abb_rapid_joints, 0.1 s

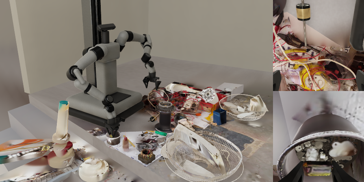R joints -15 72 -59 -116 -12 42 -38, 269 -285 56, -2 -2 -100, 99 -16 -2, 33. L joints -53 72 -75 -141 -6 59 -57, 298 185 274, -2 -1 -100, -100 -4 2, 89. Camera 1288 -1432 938, -54 77 -34, 82 58 0
T_ROB_R: MoveAbsJ [-14.8,71.5,-58.7,-115.8,-11.9,41.9,-37.6], vmax, fine, tool0;
T_ROB_R: g_MoveTo 33.1;
T_ROB_L: MoveAbsJ [-53.3,72.2,-74.7,-140.7,-5.9,58.7,-56.8], vmax, fine, tool0;
T_ROB_L: g_MoveTo 89.3;

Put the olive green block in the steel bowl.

T_ROB_R: MoveAbsJ [-13.6,69.3,-57.7,-113.4,-12.7,40.7,-36.7], vmax, fine, tool0;
T_ROB_R: g_MoveTo 48.3;
T_ROB_L: MoveAbsJ [-53.4,71.8,-74.6,-140.7,-5.8,59.1,-57.0], vmax, fine, tool0;
T_ROB_L: g_MoveTo 89.2;
